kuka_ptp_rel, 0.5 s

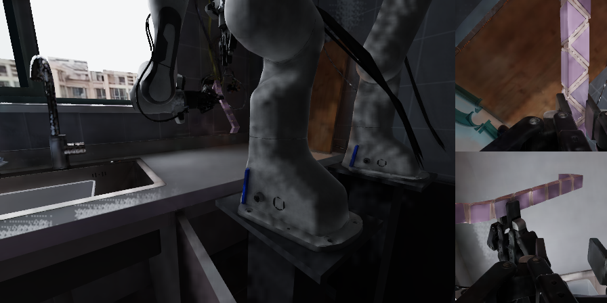R joints 14 -13 20 -116 7 107 -46, 397 80 384, 1 6 -100, -98 22 0, 40. L joints 17 23 -3 -127 -72 78 -78, 458 73 246, -13 -99 6, -68 13 73, 16. Camera -251 521 183, 81 -55 -19, -56 -83 0

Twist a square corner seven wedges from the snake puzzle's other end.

R: PTP_REL {A1 -5.78, A2 -2.01, A3 5.97, A4 -4.96, A5 -1.21, A6 4.71, A7 41.90}
R: GRIP(40.5)
L: PTP_REL {A1 -2.19, A2 0.52, A3 0.84, A4 0.64, A5 1.02, A6 1.93, A7 -39.31}
L: GRIP(0.4)
